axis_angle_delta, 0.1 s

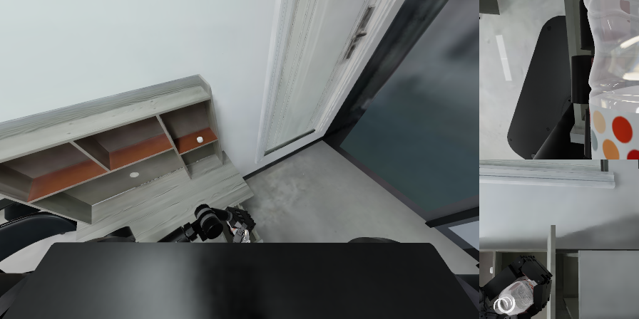R 124 -270 308, 79 -49 -36, 29 82 -49, 105, tips -33 87 165, 38 199 218, 34 227 195, 34 246 163. L 260 20 358, -79 -49 -37, -42 0 91, 0, tips -17 -101 153, -23 -96 118, -32 -110 91, -30 -130 68. Base. Camera 113 0 1264, 61 1 -79, 0 -100 -1

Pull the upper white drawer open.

right position: 0.6 0.8 0.2; rotation: -0.14 0.10 0.98 0.5; gripper: 10.5; thumb: 0.0 0.0 0.0; index: 0.0 0.0 0.0; middle: 0.1 0.0 0.0; ring: 0.1 0.0 0.0
left position: 0.0 -0.1 -1.2; thumb: 0.0 0.0 0.1; index: 0.0 0.0 0.0; middle: 0.0 0.0 0.0; ring: 0.0 0.0 0.0
base: 0.0 0.0 0.0
